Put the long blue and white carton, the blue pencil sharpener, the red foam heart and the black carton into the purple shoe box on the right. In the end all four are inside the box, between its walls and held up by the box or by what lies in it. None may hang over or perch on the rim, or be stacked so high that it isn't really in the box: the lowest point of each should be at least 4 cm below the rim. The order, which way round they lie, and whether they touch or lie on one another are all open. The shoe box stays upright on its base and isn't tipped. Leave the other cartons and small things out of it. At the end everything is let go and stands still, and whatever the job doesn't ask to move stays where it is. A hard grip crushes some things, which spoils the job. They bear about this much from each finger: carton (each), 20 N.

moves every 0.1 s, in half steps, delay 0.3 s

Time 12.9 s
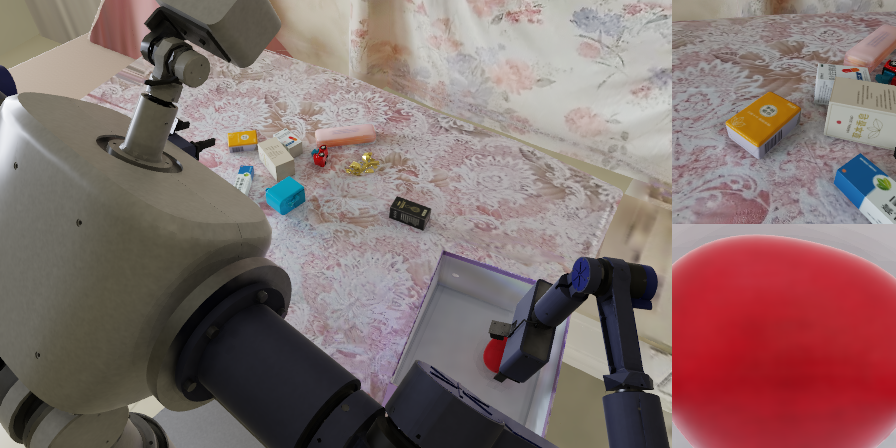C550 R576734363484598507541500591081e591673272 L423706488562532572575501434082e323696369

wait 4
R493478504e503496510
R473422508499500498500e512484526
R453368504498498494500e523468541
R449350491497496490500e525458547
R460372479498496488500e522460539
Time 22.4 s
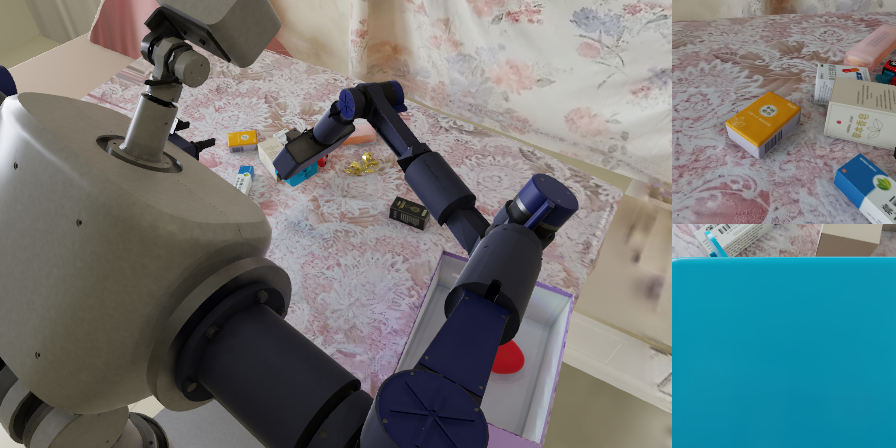C550 R479699455461584538572501570074e557644357 L423706488562532572575501434082e323696369

hold
hold
hold
hold
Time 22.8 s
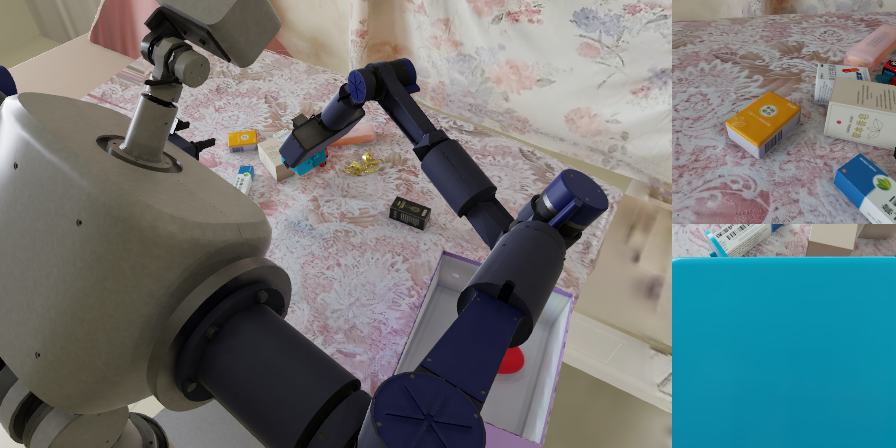C550 R483691453462584539572500570074e563640355 L423706488562532572575501434082e323696369

R506500498e506504494
R522500491501504504500e521514481
R548500479501508510500e543530462
R574500467498510515500e560544442
R595502456498514515500e568552423
R613502445500518515500e575556404
R629504431500520515500e577558382
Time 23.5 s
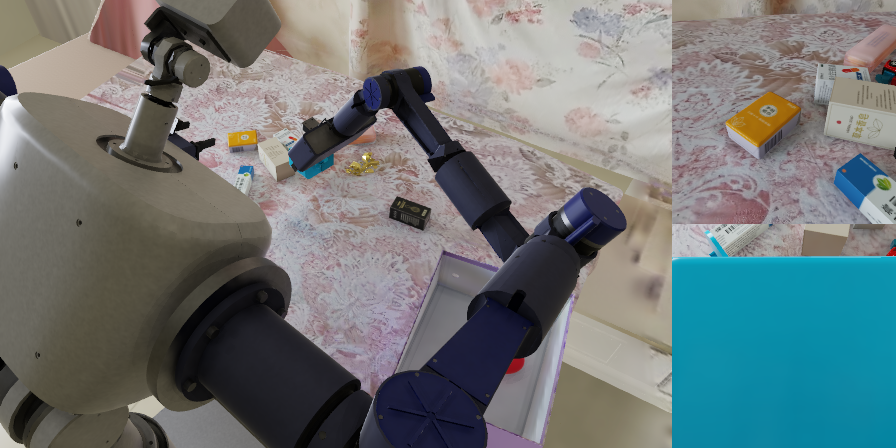C550 R489691449459582540574504567074e569645349 L423706488562532572575501434082e323696369

R644510416501522510500e574554366
R641512400502522506500e566546354
R641514386500522500500e557536344
R633518375499520496500e547520341
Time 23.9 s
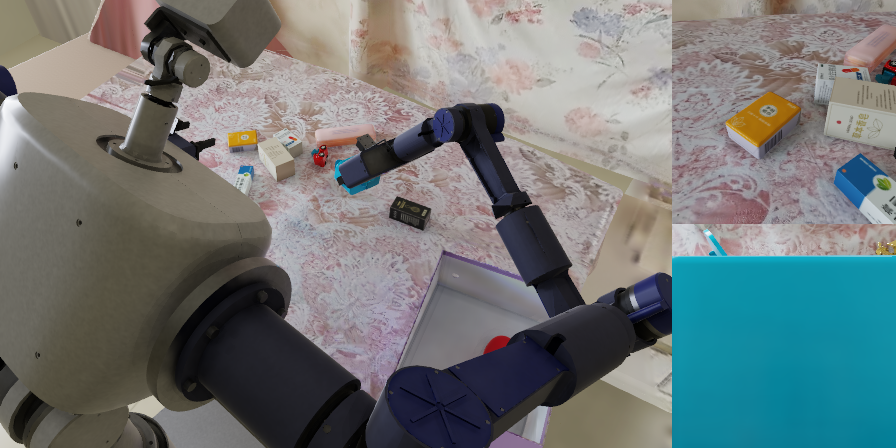C550 R517691434457577547582512555074e585657324 L423706488562532572575501434082e323696369

R620516371498518492500e535506343
R605516372496516487500e526494354
R584514378495512485500e516482369
R565512390495508485500e511476386
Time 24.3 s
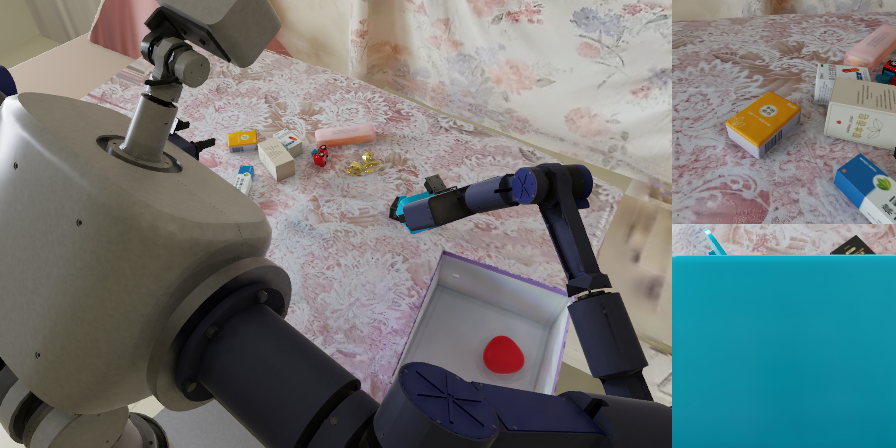C550 R541693412464577552589511544074e595662296 L423706488562532572575501434082e323696369

R549508408493506485500e506474410
R533506431495504489500e503478436
R517504461498502494500e501486462
R506502486e500494485
